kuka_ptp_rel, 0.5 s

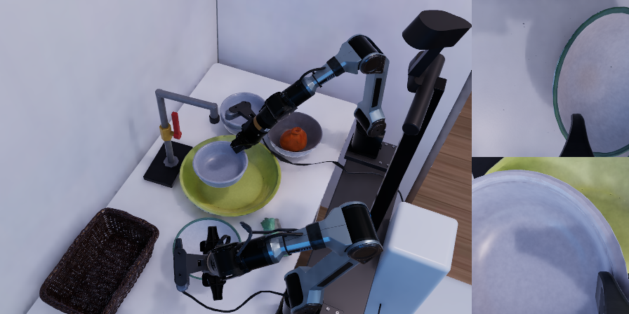R joints 44 98 -63 -25 33 83, 328 -54 129, 47 16 -87, -28 -91 -32, 8. L joints 31 65 -41 -30 60 11, 226 335 167, 39 -26 -88, 47 -77 44, 50. Camera -46 754 1186, 27 -57 -78, -90 -43 0

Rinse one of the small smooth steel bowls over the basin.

R: PTP_REL {A1 -6.99, A2 -1.20, A3 -0.35, A4 10.60, A5 -1.43, A6 -21.04}
R: GRIP(0.0)
L: GRIP(50.2)
